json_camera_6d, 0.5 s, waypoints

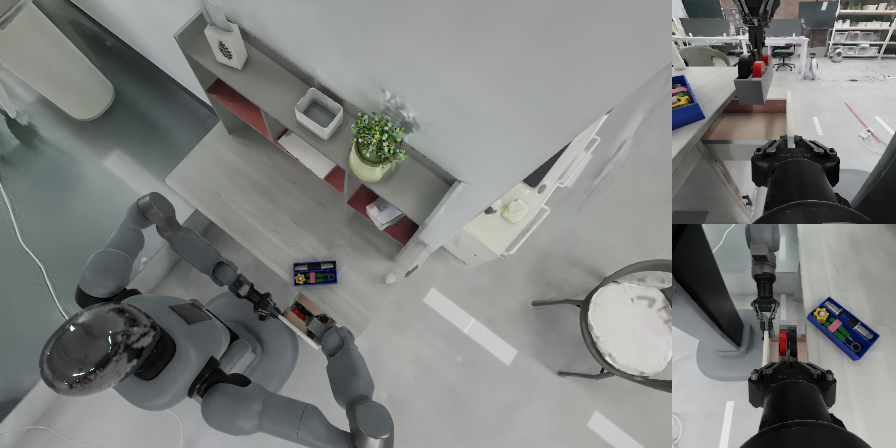R -98 348 1508, -35 -5 94, 63 -75 19, 4. L -217 373 1637, 68 64 35, -62 76 -20, 14. Camera 1611, 0 -25 -97
{"right": {"position": [-0.098, 0.348, 1.508], "rotation": [-0.695, -0.657, -0.292, 0.629, -0.752, 0.194], "gripper": 0.004}, "left": {"position": [-0.217, 0.373, 1.637], "rotation": [0.397, 0.079, -0.914, -0.617, 0.761, -0.202], "gripper": 0.014}}

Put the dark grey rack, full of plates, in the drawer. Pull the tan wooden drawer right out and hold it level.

{"right": {"position": [-0.098, 0.350, 1.536], "rotation": [-0.697, -0.650, -0.303, 0.621, -0.758, 0.198], "gripper": 0.000}, "left": {"position": [-0.220, 0.374, 1.635], "rotation": [0.396, 0.072, -0.916, -0.619, 0.757, -0.208], "gripper": 0.000}}
